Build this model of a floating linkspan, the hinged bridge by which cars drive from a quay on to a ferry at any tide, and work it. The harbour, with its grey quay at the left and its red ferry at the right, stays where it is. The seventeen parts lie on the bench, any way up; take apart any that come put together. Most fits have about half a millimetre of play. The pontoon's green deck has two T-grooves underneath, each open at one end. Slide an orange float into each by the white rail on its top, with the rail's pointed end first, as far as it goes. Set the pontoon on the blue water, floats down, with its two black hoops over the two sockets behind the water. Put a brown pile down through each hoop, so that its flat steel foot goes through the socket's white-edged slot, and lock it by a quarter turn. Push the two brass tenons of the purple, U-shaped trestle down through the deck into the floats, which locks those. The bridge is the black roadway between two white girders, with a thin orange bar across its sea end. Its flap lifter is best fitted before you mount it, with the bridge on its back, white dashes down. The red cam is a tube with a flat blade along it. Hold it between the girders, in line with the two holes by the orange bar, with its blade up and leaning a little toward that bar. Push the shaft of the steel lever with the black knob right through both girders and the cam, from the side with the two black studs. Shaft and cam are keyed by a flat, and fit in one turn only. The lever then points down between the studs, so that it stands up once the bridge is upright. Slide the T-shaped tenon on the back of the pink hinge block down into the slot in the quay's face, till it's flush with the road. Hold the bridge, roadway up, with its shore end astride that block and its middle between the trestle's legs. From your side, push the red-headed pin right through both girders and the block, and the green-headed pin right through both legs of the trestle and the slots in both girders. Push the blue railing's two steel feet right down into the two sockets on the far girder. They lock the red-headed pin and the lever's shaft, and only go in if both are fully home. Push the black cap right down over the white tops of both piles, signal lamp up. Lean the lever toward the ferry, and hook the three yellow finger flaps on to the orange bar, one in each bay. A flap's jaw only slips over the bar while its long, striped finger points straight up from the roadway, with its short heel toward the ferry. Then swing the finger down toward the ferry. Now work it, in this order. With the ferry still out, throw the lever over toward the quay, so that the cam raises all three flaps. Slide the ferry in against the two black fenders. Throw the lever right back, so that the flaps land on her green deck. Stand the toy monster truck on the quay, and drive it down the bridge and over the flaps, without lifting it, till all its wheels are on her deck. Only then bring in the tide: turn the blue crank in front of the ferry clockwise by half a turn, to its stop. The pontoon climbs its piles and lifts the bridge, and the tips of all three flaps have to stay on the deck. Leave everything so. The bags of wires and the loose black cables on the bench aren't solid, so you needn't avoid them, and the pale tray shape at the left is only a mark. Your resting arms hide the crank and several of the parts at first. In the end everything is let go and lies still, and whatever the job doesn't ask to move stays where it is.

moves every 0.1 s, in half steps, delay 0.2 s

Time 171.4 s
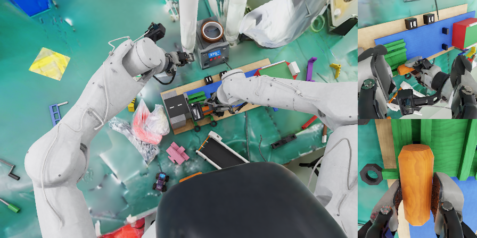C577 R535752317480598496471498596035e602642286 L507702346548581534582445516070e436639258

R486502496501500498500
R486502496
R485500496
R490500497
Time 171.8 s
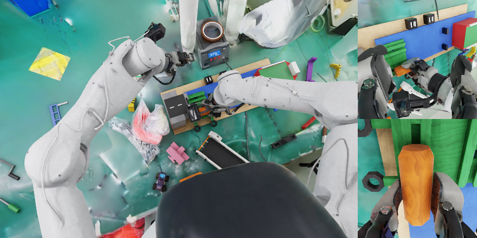C577 R532752316480598497471497596035e600642287 L507702346548581534582445516070e436639258

R492500498
R492500500
R494500500
hold
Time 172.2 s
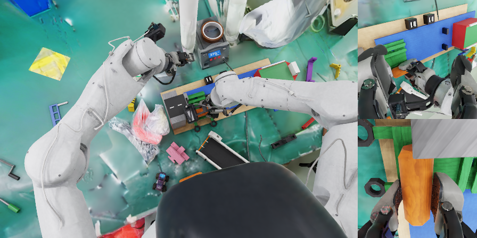C577 R530752315480598496471498596035e599643287 L507702346548581534582445516070e436639258

hold
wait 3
R494502498
R488502497
R485502494501500498500
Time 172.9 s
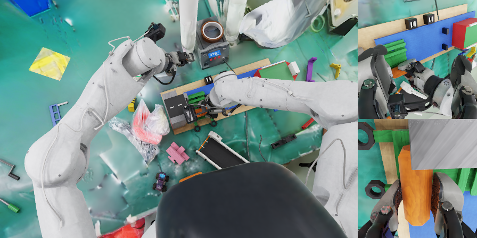C577 R529752315480598497471498596035e598643288 L507702346548581534582445516070e436639258

R485502494
R487500494
R489500495
R493500496
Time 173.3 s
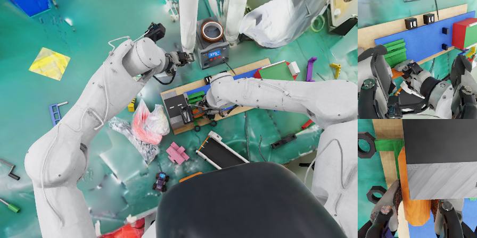C577 R527752314481598497471497596035e596643288 L507702346548581534582445516070e436639258

R495500496
R495500496
R495500496
R495500496
R495500496
R495500496
R495500496
R497500497
R497500497
R495500496
R495500496
R497500497
R497500497500500500514
R495500496500500500511
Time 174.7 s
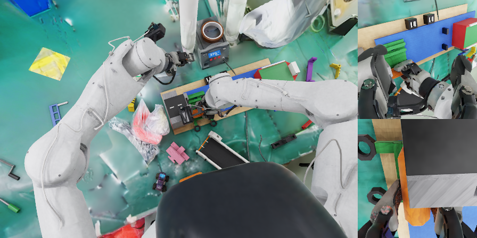C577 R526753314482598497471497596035e596643288 L507702346548581534582445516070e436639258

R497500497498498499506
hold
hold
hold
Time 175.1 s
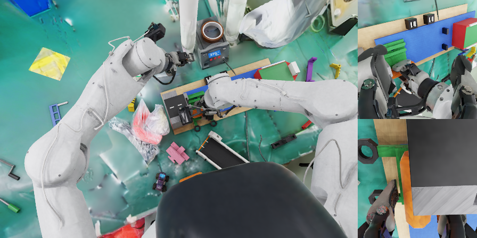C577 R525752314482598497471498596045e595643288 L507702346548581534582445516070e435639258

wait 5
R504482501 L482502474509500498500
R508462502 L466502449518498495500
R507458504 L465506445516498494500
R507446504 L474506445516500494500
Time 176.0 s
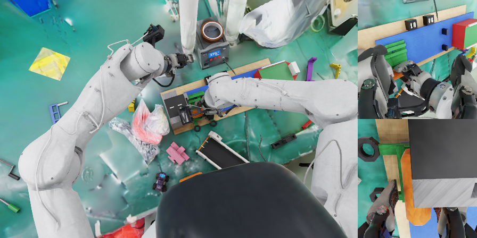C577 R526750314482598496471499596045e596641288 L504702343549577540581443513070e428641254

R508434500 L474504445520500495500
R507428504 L467504445518500495500
R510426501506494502500e540474484 L472504445516500494500
R515426498510488501500e547476482 L469504448518500495500e445528435
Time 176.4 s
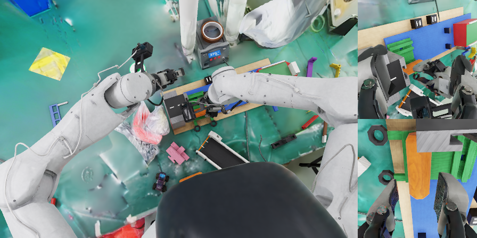C577 R528738314482598496471499596045e602635287 L497703332551570550579439506070e413645243

R516426496510486503500 L469504446518500495500e451528430
R511450499506490502500 L481504462510498494500
R515450498508488500500 L495502482
R521440491511480497500
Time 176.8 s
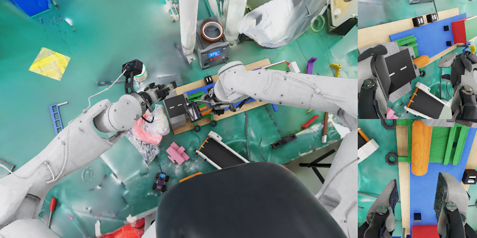C577 R531725313482598500464494593045e609630283 L491704323552562558577436499070e404649233

R522436494513480497500
R520434495515474498500
R523430492517468498500
R514452495511480499500
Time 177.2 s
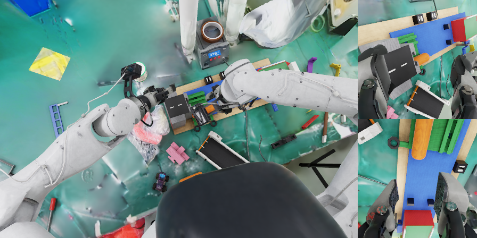C577 R536714311484599504449488585045e614625280 L492703323553562558576436499070e403649231

R512454495511480499500
R517444490514468495500
R520434489516464496500
R518434488514464495500
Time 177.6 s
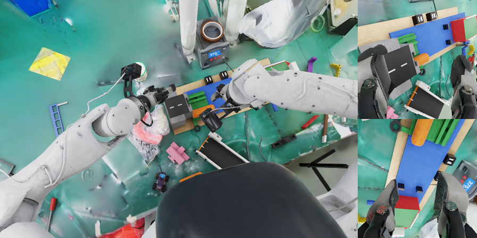C577 R540704310486598510433483572045e619619274 L492703323553562559576435499070e403649231

R520432487512466495500
R530426490515466490500
R524448494511480491500
R522454489508478492500e483424448
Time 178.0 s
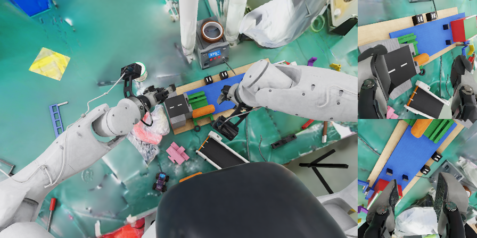C577 R543691306485598514416480551045e621605266 L492703323553562559576435499070e403649231

R522450481508468492500e486426438
R521446483511464489500
R517454484509464488500
R509466482505462491500e497474464
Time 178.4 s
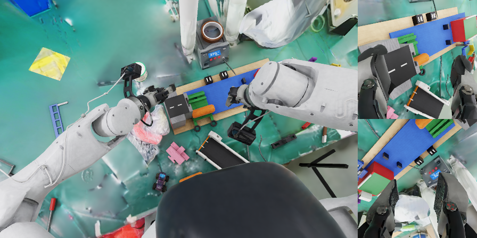C577 R547681304488598517407483531045e618591256 L492703323553562559576435499070e403649231

R509472484505462491500
R509478484505464489500
R503484480503462490500e475462464
R503488480501464490500e466456464
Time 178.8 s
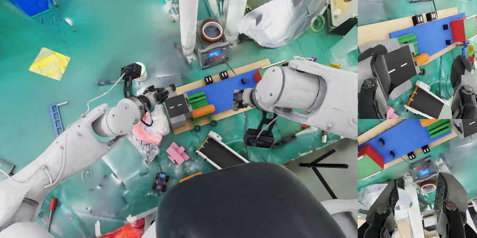C577 R549675300490598517401490504045e617585249 L492703323553562559576435499070e403649231

R509490484501470488500
R506494487500478492500
R501498488499482496504
R499500487499484496505e485484486
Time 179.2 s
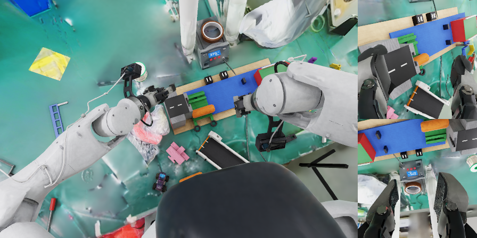C577 R549673297493599515401495484045e614580245 L492703323553562559576435499070e403649231

R500500485499484496500e483484485
R502500486500484494500
R501502488499486496500
R500502492499492498500
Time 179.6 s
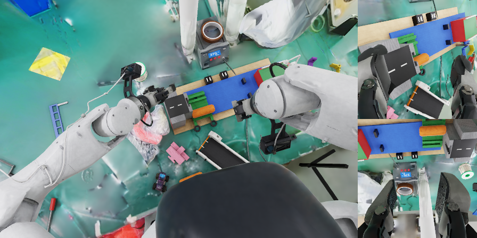C577 R549673294494599514404498471050e611578243 L492703323553562559576435499070e403649231

R499500496
hold
hold
hold
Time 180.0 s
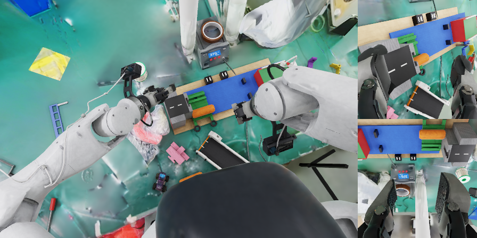C577 R549673293495599513405499468050e610577243 L492703323553562559576435499070e403649231

R495506486499482496500
R492512475496468493500
R491520471492462492500
R490522475490462491500
R488524476490464491500
R487524478489464493500
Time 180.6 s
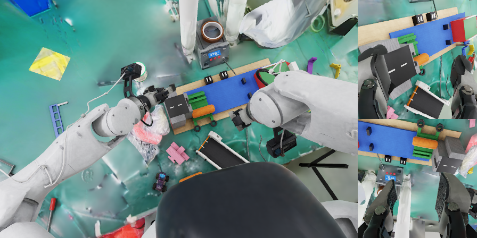C577 R547676288497600508417502445050e608577245 L492703323553562559576435499070e403649231

R487528480488464492500
R485532479487466494500
R482538476485466494500
R482542474483466493500
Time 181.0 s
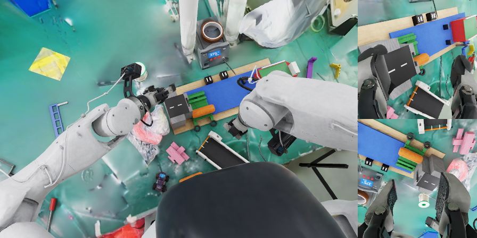C577 R544681284501600500434501425050e602577251 L492703323553562559576435499070e403649231

R476552473483466495500
R473560470482466497500
R483540479488480499500
R482540481488484499500
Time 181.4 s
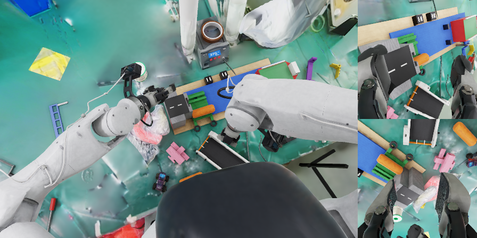C577 R541690279506599490452494412050e596580259 L492703323553562559576435499070e403649231

R475552479484478500500
R477550477486480498500e464536548
R477550479484478500500
R473556478477472502500
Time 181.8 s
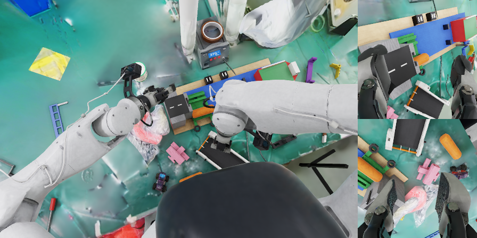C577 R537699275509598482466486407050e588585267 L492703323553562559576435499070e403649231

R473562476475470501500
R473562476475472501500
R472564474472472503500
R471566476472474503500
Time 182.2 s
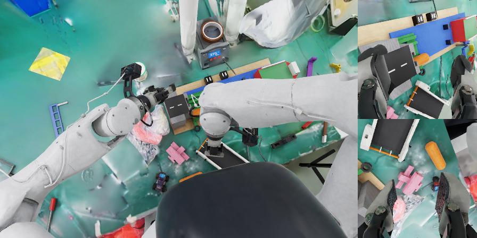C577 R531711270513594467488469406050e578597278 L492703323553562559576435499070e403649231

R471566476472474505500
R471566476471474507500
R483542485482486503500
R481544486485490502500
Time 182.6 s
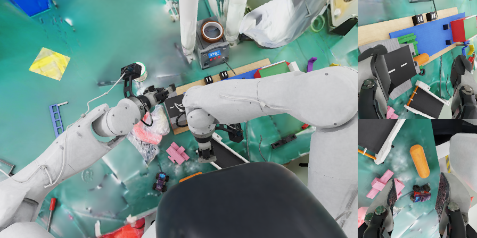C577 R526722265517587454506453412050e570609285 L492703323553562559576435499070e403649231

R475554485482486503500
R475558479482486503500
R480550482484490504500
R483542487489492503500e488562505
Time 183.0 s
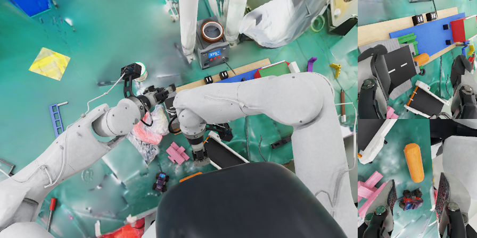C577 R522733262521581445517441421050e563624288 L492703323553562559576435499070e403649231

R486536490491494502500e495556503
R485526488491496504500
R489522493495498503500
R491518495496498501500
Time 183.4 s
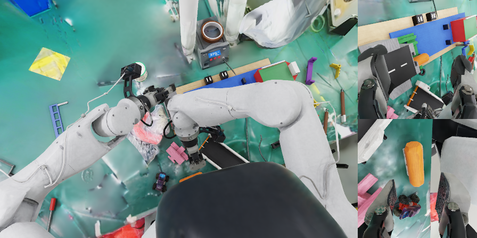C577 R519739260522577440522436426050e559634288 L492703323553562559576435499070e403649231

R493514496496498501500
R493514496498498501500e506528502
R495512495498498501500e510530501
R493512494495500503500
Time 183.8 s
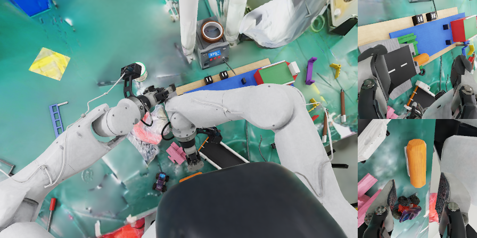C577 R518742259524576439525435428050e558639288 L492703323553562559576435499070e403649231

R495512496
R498508499
hold
hold
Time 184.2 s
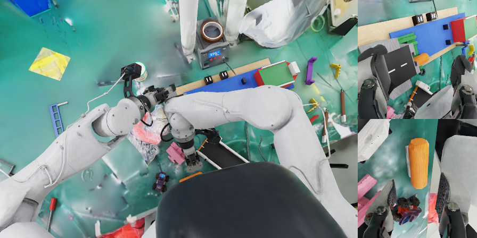C577 R517744258523575438525434430050e559642288 L492703323553562559576435499070e403649231

hold
R502506492515500506500
R505510483530498510500
R509504474534498513500
R509504474536498514500
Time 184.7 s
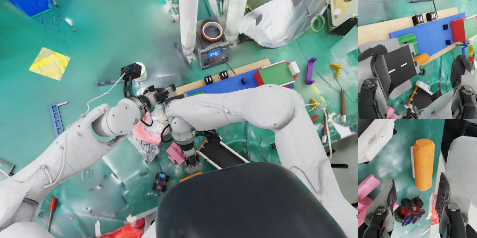C577 R517746257520582447527443422050e560639288 L492703323553562559576435499070e403649231

R511504474536498514500
R512504472534498513500e482442491
R515506475534498513500e463440484
R518508480538496512500
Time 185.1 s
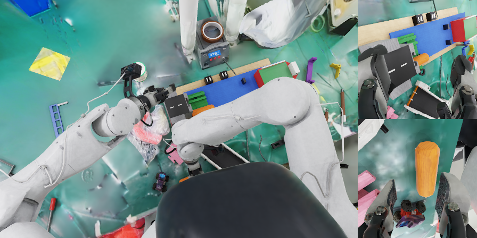C577 R517748252509595470531469410050e562631289 L492703323553562559576435499070e403649231

R517516476537496510500
R516524471532496511500e431492473
R513540477517496507500e429504472
R515548490509496498500
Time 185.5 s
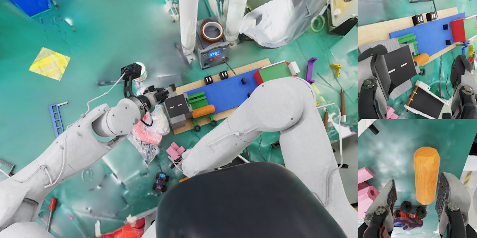C577 R518752249499600497534497406050e554626286 L492703323553562559576435499070e403649231

R508532502
R502522499
R501524502e465500482
R502518501e468494481
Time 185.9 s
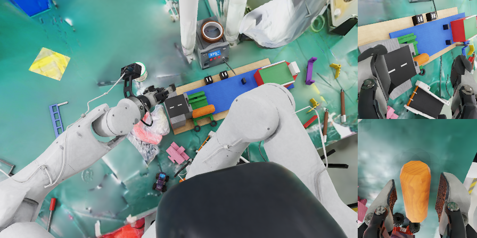C577 R520758248500600500535500406050e546628282 L492703323553562559576435499070e403649231

R505504505
R502500507500502500460
R501500504500502500460
R501500502500500500463
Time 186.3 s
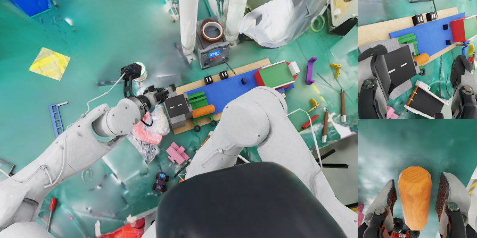C577 R520760247500600500536500407038e542628280 L492703323553562559576435499070e403649231

R501500502500500500467
R501500502500500500467
R501500502500500500467
R501486502
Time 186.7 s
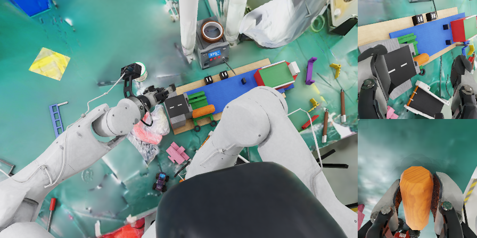C577 R520760248500600500535500406035e542627280 L492703323553562559576435499070e403649231

R501470502
R501460498
R499460496e499458489
R499476496e494472490
R497490497
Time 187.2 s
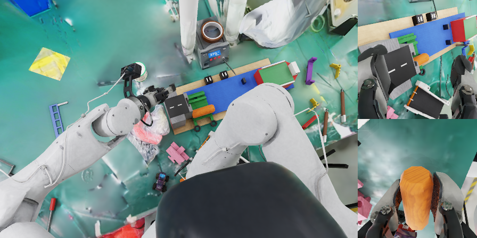C577 R520754248500600500534500406035e543622280 L492703323553562559576435499070e403649231

R497498495
R500498494
R500500494
R500500494
R499500496
hold
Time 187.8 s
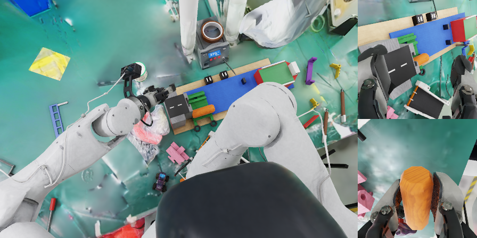C577 R520753248500600501535501406035e544618279 L492703323553562559576435499070e403649231

hold
R510472532
R521442566
R525430598504504501490
R528434601504506501490e546410477
R527448590e525426470
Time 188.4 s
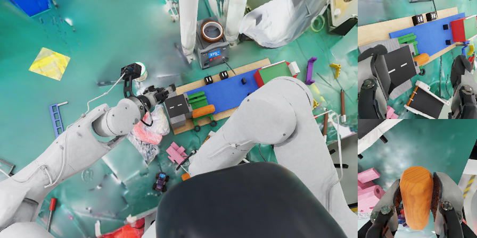C577 R523744257500600499536499407035e549610279 L492703323553562559576435499070e403649231

R525460584506502500490
R523466577
R511478551
R510482553e491476479
